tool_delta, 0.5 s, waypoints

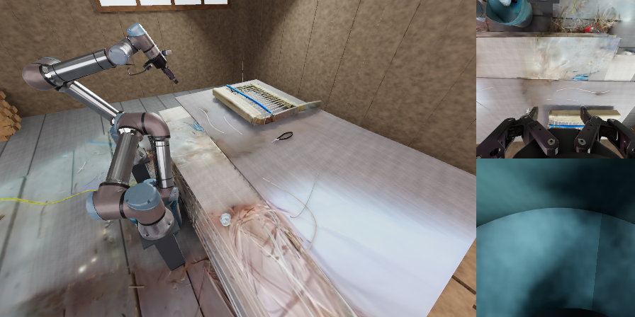R -514 1125 631, 5 89 -45, -99 0 -11, 32. L -390 397 1196, 38 88 27, -54 -2 84, 88. Camera 919, 0 65 76, 100 0 0

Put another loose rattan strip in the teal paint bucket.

R510500436500500499499
